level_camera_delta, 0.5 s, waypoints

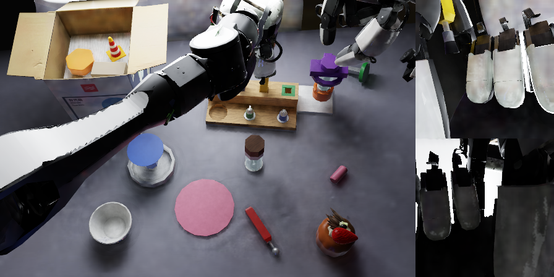R 144 507 410, -76 57 -31, 38 0 -93, 23, tips 40 95 67, 43 47 72, 22 73 5, 37 71 -9, 48 71 -25. L 55 599 459, 70 71 -8, 12 0 99, 11, tips 45 -89 67, 44 -51 70, 22 -72 11, 34 -72 -3, 47 -70 -18. Camera 712, -7 88 47, 100 8 0

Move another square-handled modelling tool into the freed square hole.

R500500500500500500506t500499500i500500500 L500524500500499501490t500500500
